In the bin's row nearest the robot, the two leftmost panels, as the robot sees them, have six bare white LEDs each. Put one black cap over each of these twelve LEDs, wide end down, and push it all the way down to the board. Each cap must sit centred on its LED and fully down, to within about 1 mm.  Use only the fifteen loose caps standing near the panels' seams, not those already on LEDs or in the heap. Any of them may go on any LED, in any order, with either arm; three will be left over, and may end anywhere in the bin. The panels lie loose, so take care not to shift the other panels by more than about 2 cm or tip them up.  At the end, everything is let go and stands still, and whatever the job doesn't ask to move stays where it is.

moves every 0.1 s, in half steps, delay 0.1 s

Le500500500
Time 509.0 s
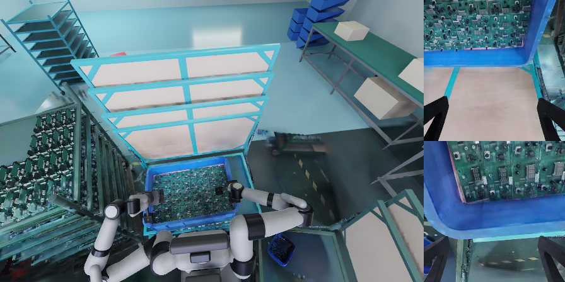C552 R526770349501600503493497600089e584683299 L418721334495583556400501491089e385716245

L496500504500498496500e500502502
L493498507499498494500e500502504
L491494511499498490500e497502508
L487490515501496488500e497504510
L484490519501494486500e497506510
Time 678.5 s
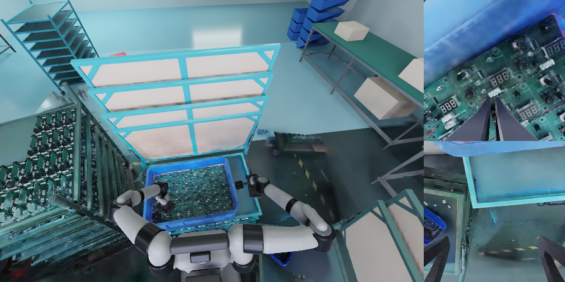C552 R555755352502600503493497600089e585663277 L419796326489594469409503542005e399684304

L509498483502510500500
L503498492
L502500496502506502500
L502500494502508500500
L505500488502508500500
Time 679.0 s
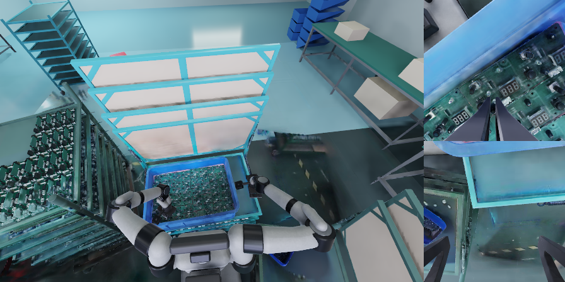C552 R555755352502600503493497600089e585663277 L421795322487594470413503548005e398683303

L505500490500506500500
L504504496
L502508502
L502508502
L502508500
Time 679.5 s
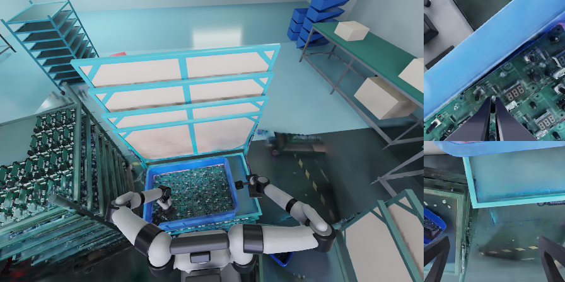C552 R555755352502600503493497600089e585663277 L422796321486594470414503551005e398683303

L502506500
L502506500
L502504502
L502504502
L504504502
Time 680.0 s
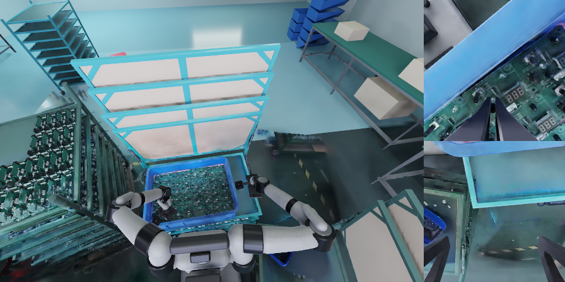C552 R555755352502600503493497600089e585663277 L421796321485594470414503552005e398684303

L504504502
hold
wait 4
L500504498
L498508496
L498506496
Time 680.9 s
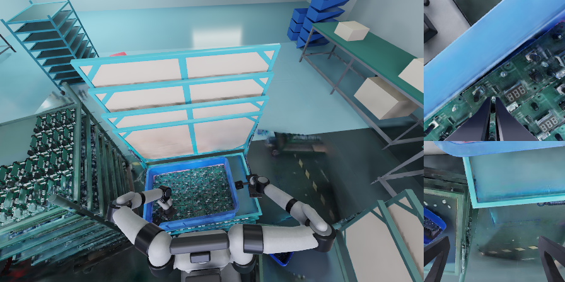C552 R555755352502600503493497600089e585663277 L422797321486595471414503551005e399684303

hold
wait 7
L500502502
hold
L500506500
L502506498
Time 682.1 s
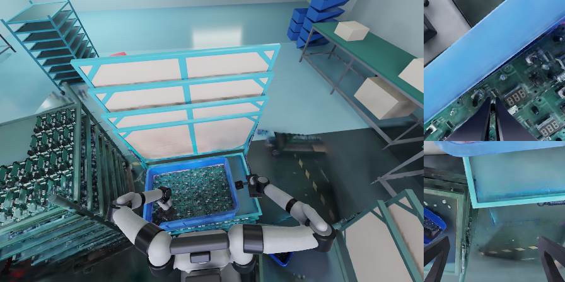C552 R555755352502600503493497600089e585663277 L421798320486594471414503551005e398685303

L502508498
L500508500
L500512500
L502512498
L502510494
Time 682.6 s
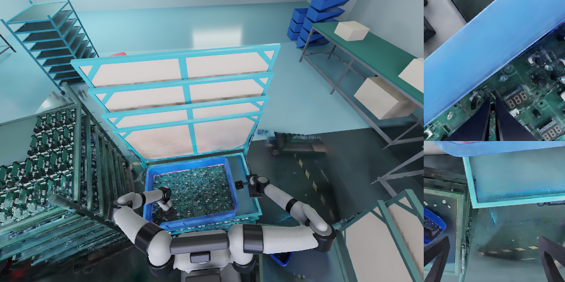C552 R555755352502600503493497600089e585663277 L421800320485594471414503552005e399686303

L503510492
L502508494
L502506494
L504506494
L504506494
L502506494
L502506494
L504506494
L502506494
L504506494
L505508492
L503510490
L503512488
L503514486
L503516486
L503516484
L503516484
L503516484
L503516484
L503516486
L501516486
L503514484
L503514484
L503514486
L501506494500500500514
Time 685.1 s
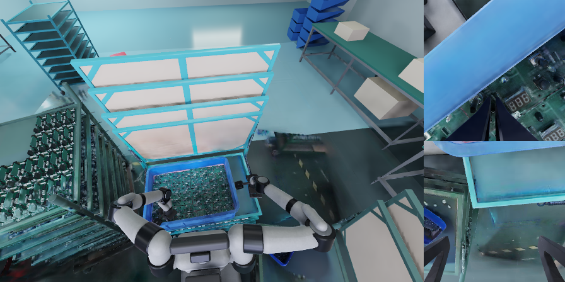C552 R555755352502600503493497600089e585663277 L421801320486595471414503551005e398687303

L498496502500500500506
L498494502
L500494502
L500496500
L498496500
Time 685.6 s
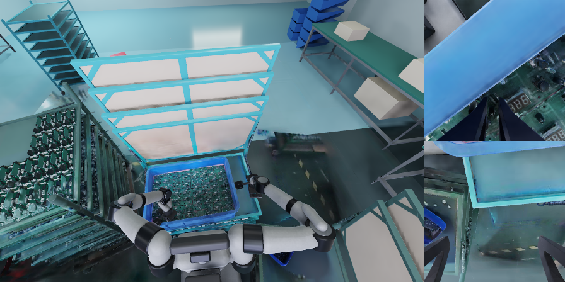C552 R555755352502600503493497600089e585663277 L421801320486595472414502551011e398687303

L498496498
L500496498
L500484500
L500474500
L507464517500488500500
L512462529500478500500
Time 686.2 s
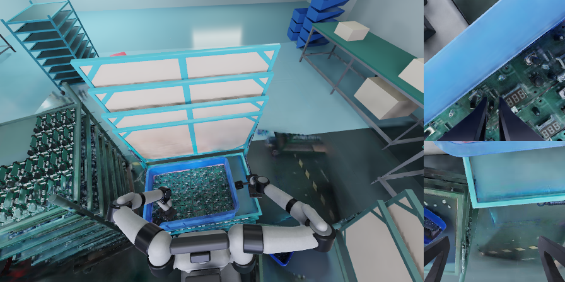C552 R555755352502600503493497600089e585663277 L422798320486595471414503551011e399685303

L518476554504472502500
L524488568504470504500
L526498552502478502500
L530500551500480500500
L529502557500474502500
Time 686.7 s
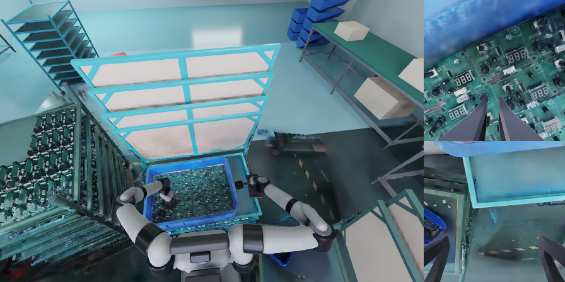C552 R555755352502600503493497600089e585663277 L426793332492595469405502530011e402684307

L527504556502476502500
L534504553502478500500
L531506557502474500500
L528504552502476502500
L530504551502478500500
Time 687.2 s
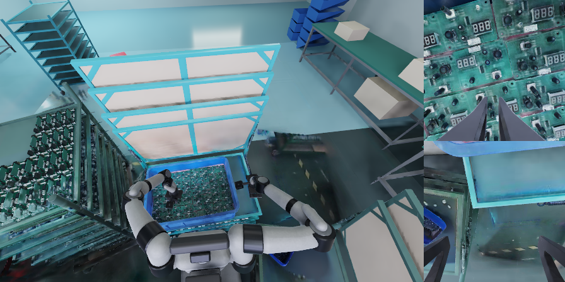C552 R555755352502600503493497600089e585663277 L433793347498595469400501508011e409687314

L528506547502476500500
L524504544502478500500
L518504526500486500500
L514514519500486500500
L511520515500484502500
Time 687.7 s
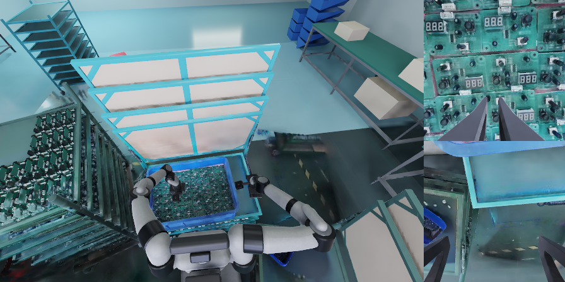C552 R555755352502600503493497600089e585663277 L438793357503596471400501491011e414690318

L507518511500488502500
L506516502
L504518502
L504518500
L502518500
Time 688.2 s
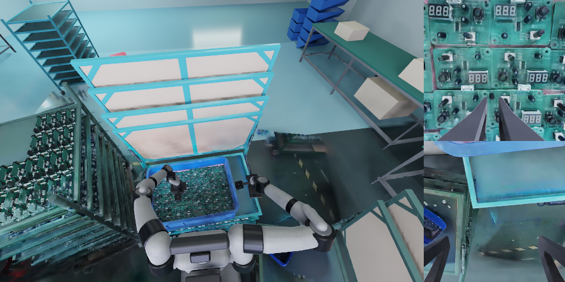C552 R555755352502600503493497600089e585663277 L439797358505596471401500485011e416693319

L502514500
L502514500
L504516500
L504514502
L504508500
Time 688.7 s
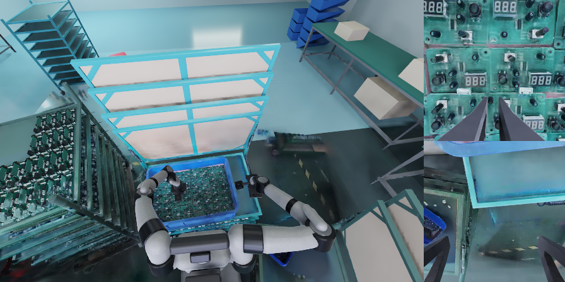C552 R555755352502600503493497600089e585663277 L439799358504596471401500485011e416695320

L504504500
L504502500
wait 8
L502504500
L502506502
L504506502
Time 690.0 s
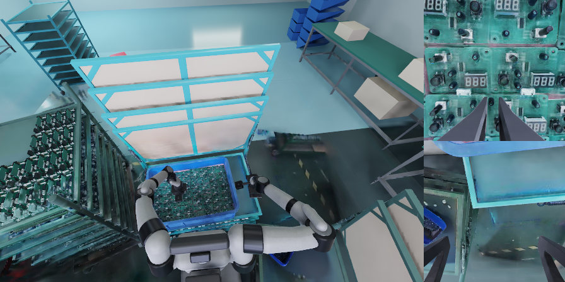C552 R555755352502600503493497600089e585663277 L439800358504596471401500484011e417696320

L502506502
L500508502
L500510502
L502506502
hold
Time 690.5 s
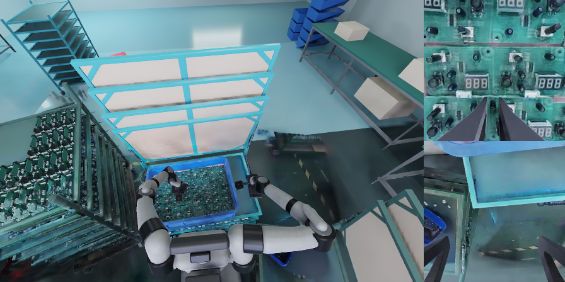C552 R555755352502600503493497600089e585663277 L439802359505596471401500484011e417697320

hold
hold
hold
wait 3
L500498500502500500494
L498498500502500500494
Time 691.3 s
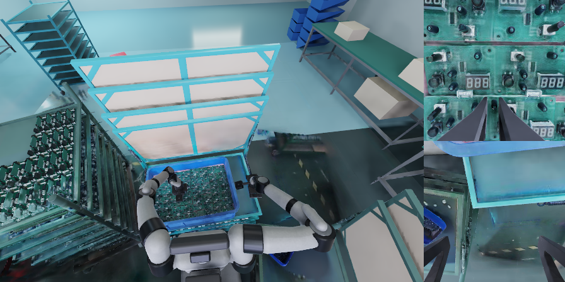C552 R555755352502600503493497600089e585663277 L440803359505596471401500484009e418698320

hold
L496498502
L496498500
hold
L498488500500500500506
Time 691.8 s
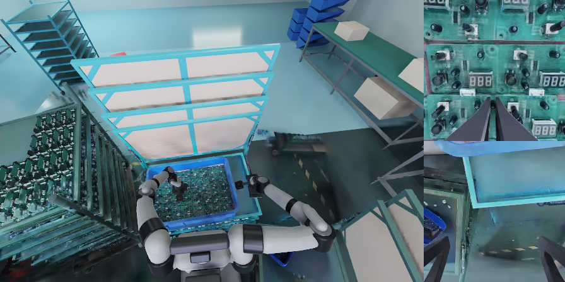C552 R555755352502600503493497600089e585663277 L440802359505596472401501484005e417697320

L498478498
L493470493498506500500
L485470487498512502500
L469482463498520502500
L454492448498526500500
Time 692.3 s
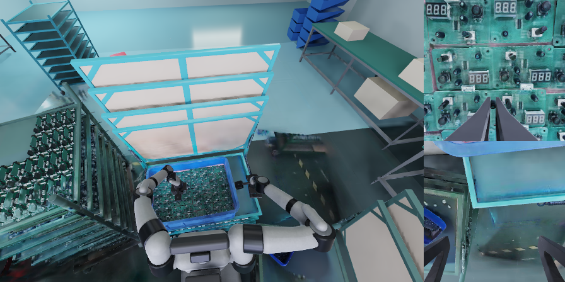C552 R555755352502600503493497600089e585663277 L439797358504596472401501490005e415693319

L454498450496522500500
L454498452496520502500
L456496448498524500500
L457496442496524498500
L447496441496522500500
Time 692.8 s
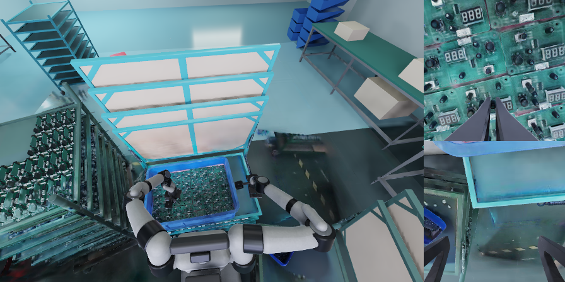C552 R555755352502600503493497600089e585663277 L428796346498596471401501511005e408689313

L447496441498522500500
L453496442496522500500
L451496444496522500500
L451496444498522500500
L456496446498520500500
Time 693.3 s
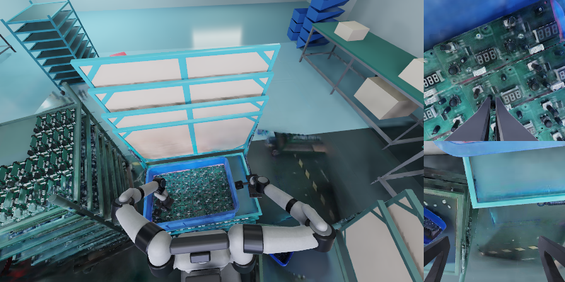C552 R555755352502600503493497600089e585663277 L416796332492595470405501531005e400685305

L469498465498512500500
L480498476500512498500
L482500478500514498500
L480500472498514498500
L482500478498510500500
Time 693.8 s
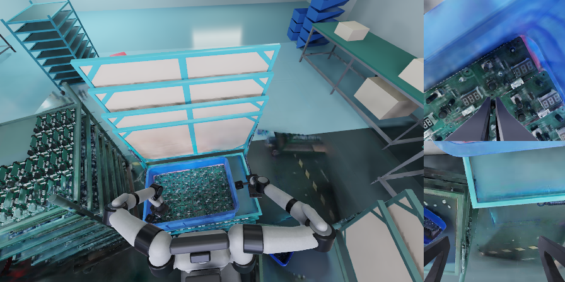C552 R555755352502600503493497600089e585663277 L409795324488595470410502544005e396683300

L489498483500508500500
L493500487500506500500
L493500489500506498500
L493504491
L495506492498506500500
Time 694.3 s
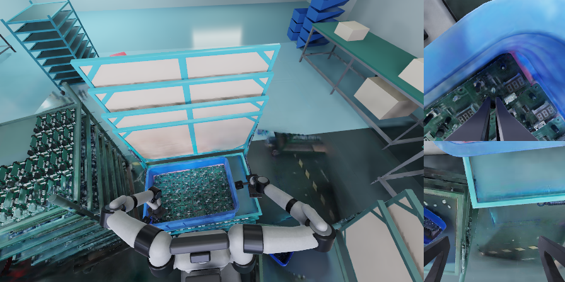C552 R555755352502600503493497600089e585663277 L405796321486595471413502549005e395682297

L497508492498506500500
L501508492
L504508494
L504508494
L504506496
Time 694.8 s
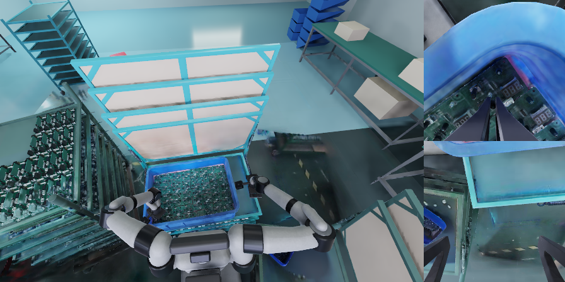C552 R555755352502600503493497600089e585663277 L404796320485595471414502551005e395682297

L504504496
L504504496
L502504496
L502504496
hold
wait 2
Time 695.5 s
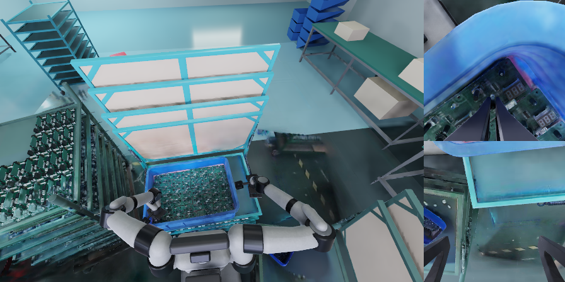C552 R555755352502600503493497600089e585663277 L405797320486595471414503552005e395682297

hold
L502504502
L501506506
L501504506
L500502504
hold
hold
L498498504
L498498504
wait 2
L498500502
L498500502
hold
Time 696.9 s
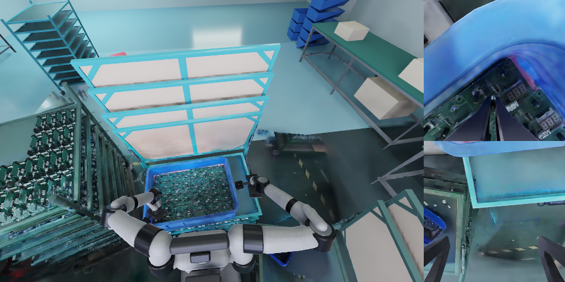C552 R555755352502600503493497600089e585663277 L405798320485594470414503552005e395683298

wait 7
L500502500
L500504500
L500506500
L500506500
L500508500
L500508500
L502510500
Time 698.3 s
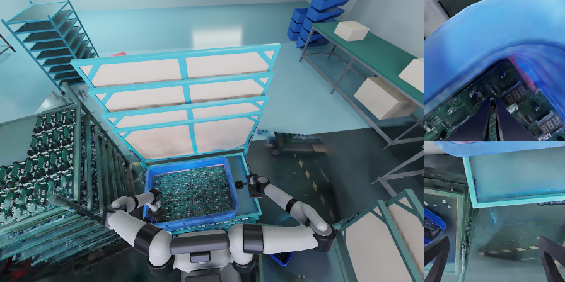C552 R555755352502600503493497600089e585663277 L404799319485594470414503552005e395684298

L500510500
L500510498
L501510494
L502508494
L502508494
